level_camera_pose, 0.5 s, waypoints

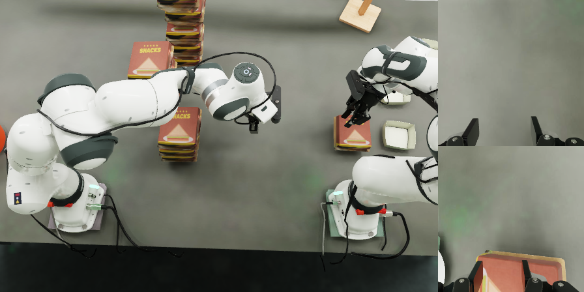R 479 1091 481, -34 88 -33, 2 36 93, 46. L 134 1081 471, 18 98 1, -5 2 -100, 60. Camera 1242, 0 94 33, 100 0 0
R620773370466588467502536593046 L534770368518598501495502400060

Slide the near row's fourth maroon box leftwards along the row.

R644776366469589467500535594046 L541781371516599505497506400060
